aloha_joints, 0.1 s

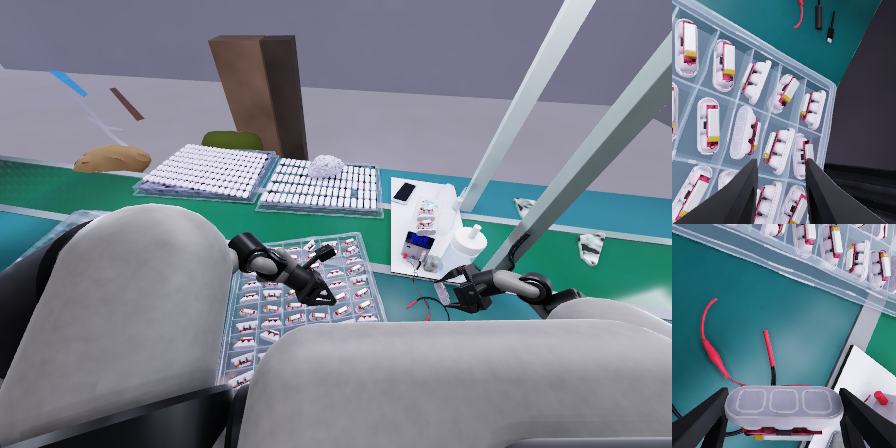R joints 39 44 31 -124 -13 -39 -79, 342 -234 138, 17 61 -77, 85 30 43, 61. L joints -12 64 -42 -125 39 44 -41, 325 72 150, -17 -72 -68, -77 -33 54, 27. Torso joints 705. Base. Camera 60 62 704, 69 -1 -72, -2 -100 0
[-0.212, 1.115, -0.732, -2.179, 0.685, 0.761, -0.716, 0.30, 0.681, 0.765, 0.547, -2.163, -0.226, -0.682, -1.378, 0.67, 0.705, 0.000, 0.000, 0.000]

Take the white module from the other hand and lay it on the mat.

[-0.224, 1.173, -0.816, -2.289, 0.600, 0.885, -0.537, 0.30, 0.695, 0.826, 0.596, -2.143, -0.362, -0.682, -1.387, 0.53, 0.705, 0.000, 0.000, 0.000]
